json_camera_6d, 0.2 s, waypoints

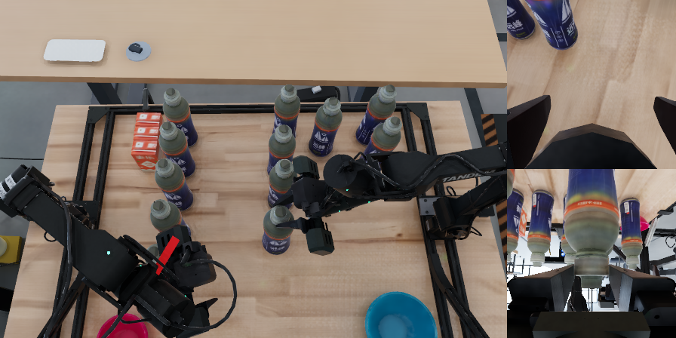R 54 91 791, -81 33 48, 12 90 -41, 39. L -89 207 754, 53 19 83, 28 88 -38, 76. Camera 1018, -1 -42 -91
{"right": {"position": [0.054, 0.091, 0.791], "rotation": [0.569, 0.277, 0.774, 0.122, 0.903, -0.413], "gripper": 0.039}, "left": {"position": [-0.089, 0.207, 0.754], "rotation": [0.802, -0.433, -0.411, 0.281, 0.882, -0.379], "gripper": 0.076}}

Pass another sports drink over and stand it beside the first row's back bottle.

{"right": {"position": [0.053, 0.092, 0.790], "rotation": [0.568, 0.279, 0.774, 0.120, 0.903, -0.413], "gripper": 0.000}, "left": {"position": [-0.012, 0.131, 0.769], "rotation": [0.804, -0.424, -0.416, 0.270, 0.885, -0.379], "gripper": 0.077}}
